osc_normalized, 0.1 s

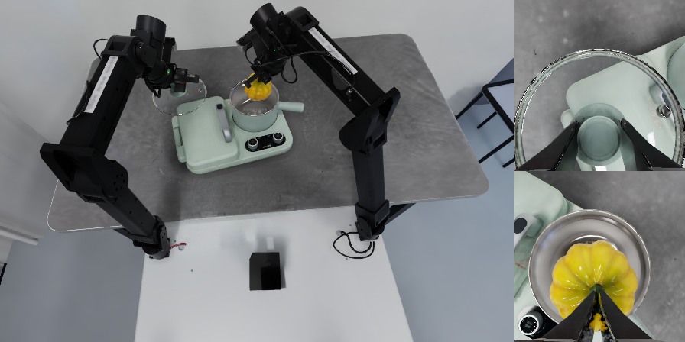R 404 -29 235, 38 25 -89, 65 -76 6, 3. L 392 211 242, 49 -11 -86, -23 -97 -1, 30. Camera -195 21 816, 46 -2 -89, -8 -100 -2

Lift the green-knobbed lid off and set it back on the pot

[0.019, 0.015, -0.006, 0.000, 0.000, 0.000, 1.00, 0.000, 0.000, 0.000, 0.007, 0.002, -0.005, 1.00]
